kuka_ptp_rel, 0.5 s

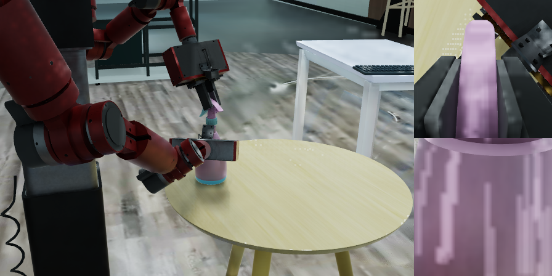R joints 112 -103 25 32 -23 19 -145, 357 47 87, 37 87 -34, 92 -39 0, 67. L joints -91 -113 147 -103 7 92 9, 357 47 202, 23 -45 -87, -89 -45 0, 15. Camera 66 -1052 549, 23 90 -36, 97 -25 0

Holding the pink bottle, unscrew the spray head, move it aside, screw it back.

R: GRIP(26.0)
L: PTP_REL {A1 0.45, A2 0.12, A3 -0.16, A4 0.87, A5 0.44, A6 -1.03, A7 -0.52}
L: GRIP(8.1)
